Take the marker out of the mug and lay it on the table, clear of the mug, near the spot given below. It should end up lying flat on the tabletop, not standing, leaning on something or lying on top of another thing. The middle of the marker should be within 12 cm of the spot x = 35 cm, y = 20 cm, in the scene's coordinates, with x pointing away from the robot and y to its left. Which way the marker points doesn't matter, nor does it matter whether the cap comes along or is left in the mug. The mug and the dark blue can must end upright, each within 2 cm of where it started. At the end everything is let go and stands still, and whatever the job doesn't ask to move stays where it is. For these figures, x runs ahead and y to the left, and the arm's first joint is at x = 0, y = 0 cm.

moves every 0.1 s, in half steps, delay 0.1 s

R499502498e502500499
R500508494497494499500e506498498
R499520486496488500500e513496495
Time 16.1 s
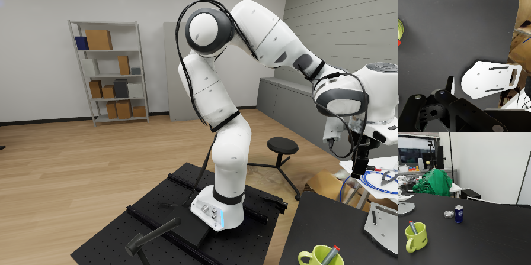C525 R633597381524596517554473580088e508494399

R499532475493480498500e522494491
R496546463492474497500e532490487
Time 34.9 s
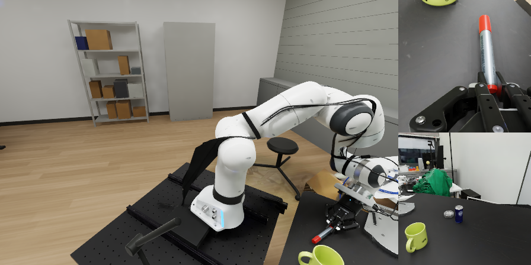C525 R638679386433564463452501588017e606545392

R497502503
R497502503
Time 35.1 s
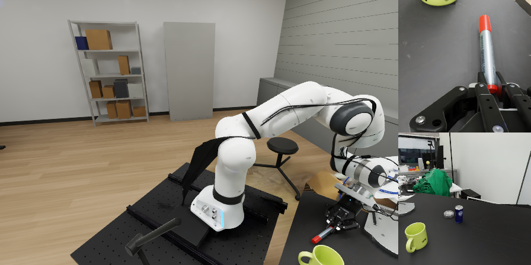C525 R638679386433564463453501588017e606545392

R497502503
R497502503
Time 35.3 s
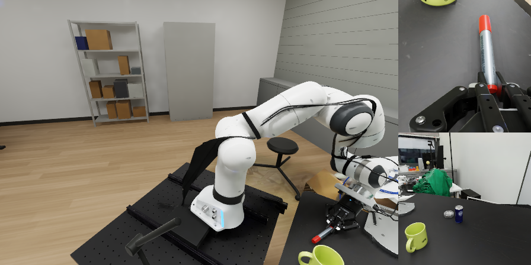C525 R638679386433564463453501588017e606545392

R497502503
R497502503
R497502503
R497502503503500501540
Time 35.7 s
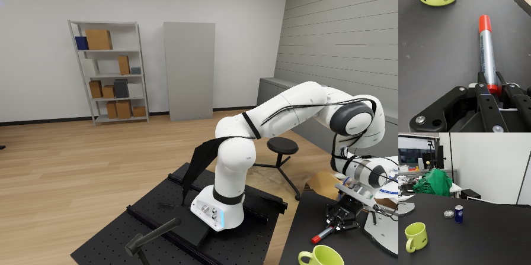C525 R638679386432564464453501588017e606545392

R497502503503500501540
R497502503503498501540
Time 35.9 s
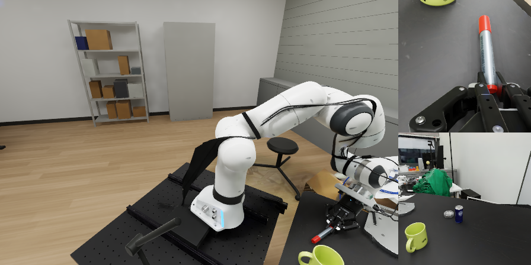C525 R637679387432564465454500589027e606545392

R499500498502498499540
R506482500502498499540
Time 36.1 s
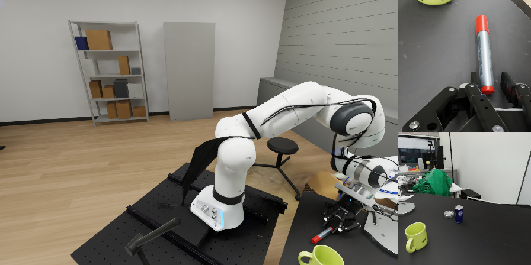C525 R638680387432565465454500589049e606545392

R512462502500498500540
R517420504500498500535
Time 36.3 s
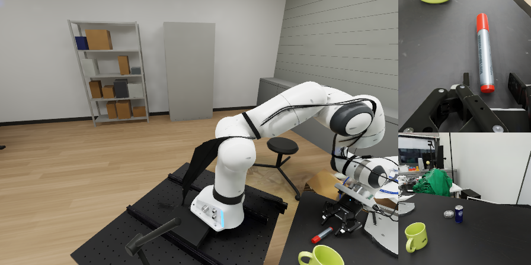C525 R638680388433565465454500589067e606545392

R521382509498498501526
R516358509499498503517
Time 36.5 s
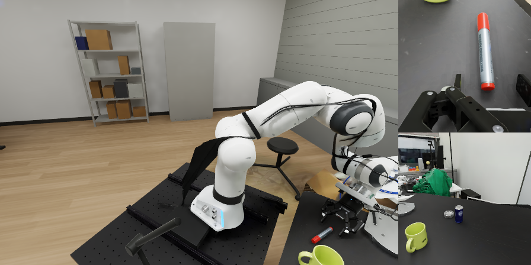C525 R640677388433566465453500588080e605543392

R509352507499500503508
R499378503
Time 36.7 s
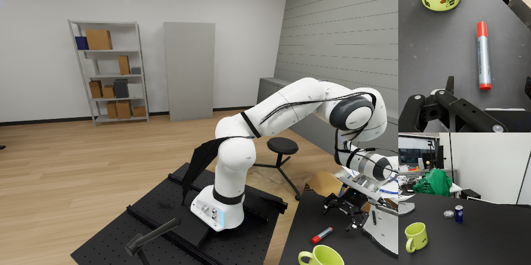C525 R642668389434566465453499588088e603539392

R488404498
R480436497496500506500
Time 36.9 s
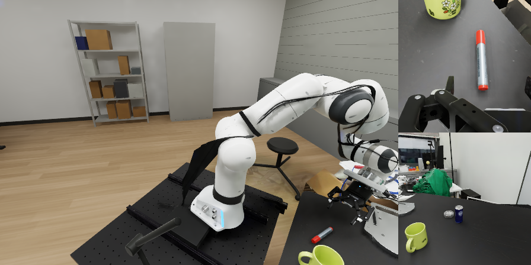C525 R644661389434567466453500588088e602535392

R475456497496500506500
R475466497496498506500
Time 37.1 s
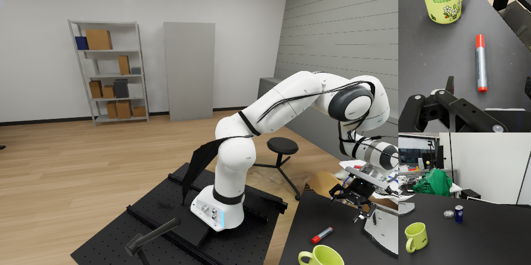C525 R644659389434567465453500589088e601534392

R478468498496498506500
R482468498
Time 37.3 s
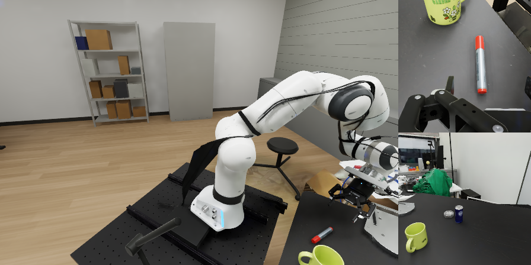C525 R643660389433566465453499588088e601534392

R484466498
R487470499
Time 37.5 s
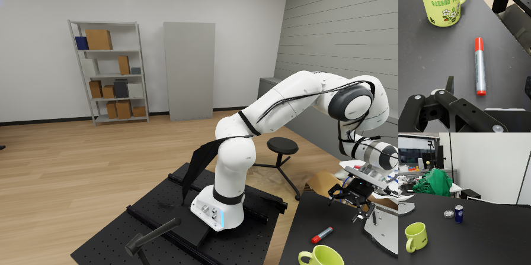C525 R642659389433565465453499588088e601533392

R491476499
R495486498
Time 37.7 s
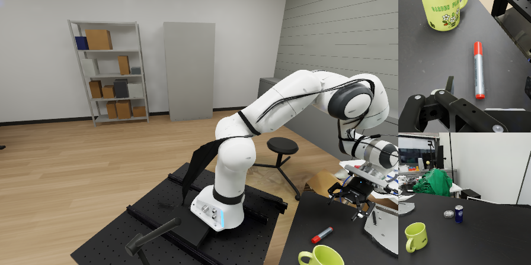C525 R641656389432564464453499588088e600532392

R497494499
hold
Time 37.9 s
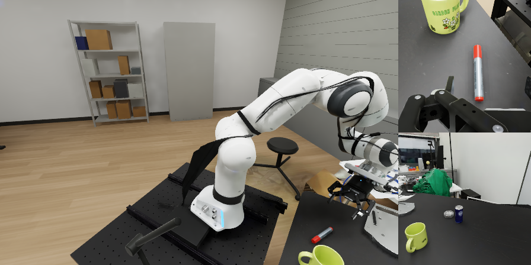C525 R641655389432564464453500588088e599531392

R499506498
R501506497
